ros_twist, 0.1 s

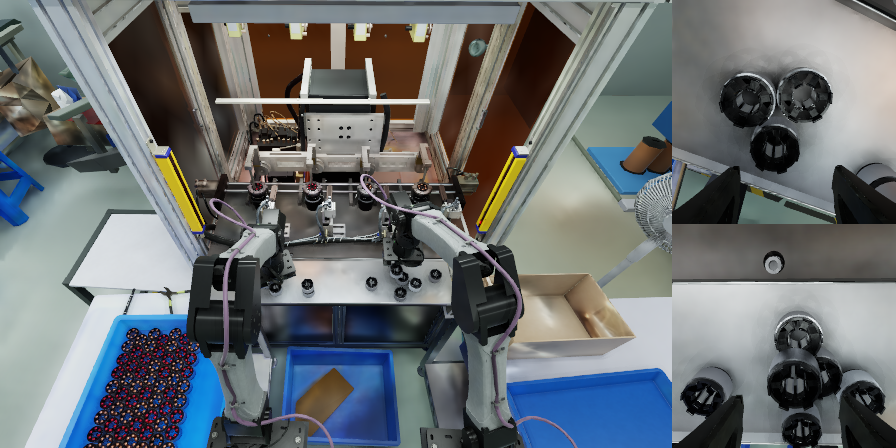R 430 -92 82, 16 1 -99, 5 -100 -1, 48. L 371 245 66, 16 7 -98, 44 -90 1, 48. Camera -103 60 876, 64 3 -77, 5 -100 0

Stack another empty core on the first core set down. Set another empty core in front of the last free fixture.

right_twist: {linear: {x: 0.000, y: 0.000, z: 0.000}, angular: {x: 0.00, y: 0.00, z: 0.00}}
right_gripper: {position: 0.050}
left_twist: {linear: {x: 0.000, y: 0.000, z: 0.000}, angular: {x: 0.00, y: 0.00, z: 0.00}}
left_gripper: {position: 0.049}
